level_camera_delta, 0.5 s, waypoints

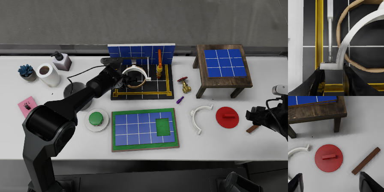R 359 568 208, 9 80 59, 99 0 -15, 57. L -108 772 421, 0 91 42, 100 -1 2, 21. Camera 849, 0 91 42, 100 0 0

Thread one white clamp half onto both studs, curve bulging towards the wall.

R500500500500500500501 L499502515499499500479
